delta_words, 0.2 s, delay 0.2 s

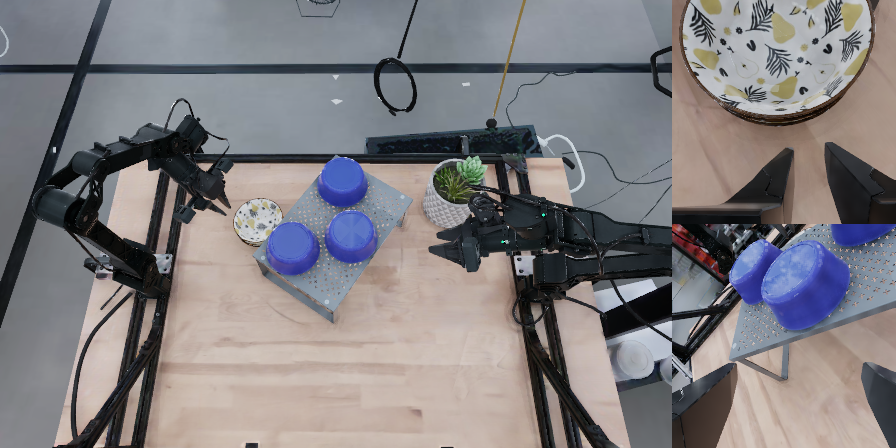R 189 800 328, -89 45 11, 40 62 67, 66. L -284 948 480, 51 82 -28, -49 2 -87, 16. Camera 1033, -1 91 42, 100 1 0

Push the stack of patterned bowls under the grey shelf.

R open 1 L right 5 down 11 away 12 tipnear 2 cw 2 tipright 3 open 1
